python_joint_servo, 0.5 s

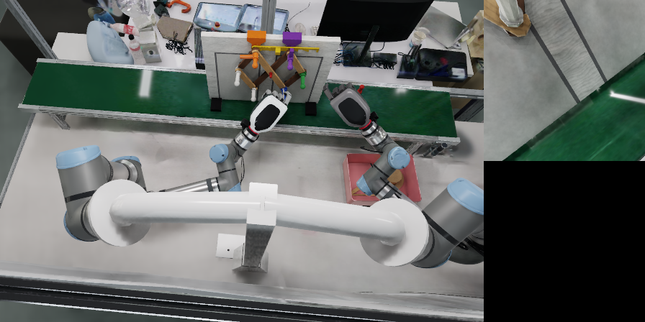R joints 54 -84 114 -151 -81 217, 676 -287 410, 67 55 -50, 13 58 81, 46, tips -34 99 204, -32 160 205, -24 122 123, -46 121 109, -64 115 91. L joints -28 -135 -88 -29 60 -188, 669 -100 360, 70 -60 -38, 16 -39 91, 14, tips 40 114 192, 37 144 194, 26 121 119, 47 120 105, 66 113 87. Camera -203 24 1623, 40 3 -92, 8 -100 0
right.servo_j([0.934, -1.468, 1.992, -2.641, -1.416, 3.790])
right.gripper.move(0.046)
right.move_thumb(-0.034, 0.099, 0.204)
right.move_index(-0.032, 0.160, 0.205)
right.move_middle(-0.024, 0.122, 0.123)
right.move_ring(-0.046, 0.121, 0.109)
right.move_little(-0.064, 0.115, 0.091)
left.servo_j([-0.481, -2.363, -1.544, -0.510, 1.047, -3.279])
left.gripper.move(0.014)
left.move_thumb(0.040, 0.114, 0.192)
left.move_index(0.037, 0.144, 0.194)
left.move_middle(0.026, 0.121, 0.119)
left.move_ring(0.047, 0.120, 0.105)
left.move_little(0.066, 0.113, 0.087)

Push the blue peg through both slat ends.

right.servo_j([1.255, -1.315, 1.861, -3.052, -1.899, 3.906])
right.gripper.move(0.053)
right.move_index(-0.033, 0.160, 0.204)
left.servo_j([-0.432, -2.403, -1.310, -1.035, 0.900, -3.233])
left.gripper.move(0.000)
left.move_thumb(0.040, 0.113, 0.193)
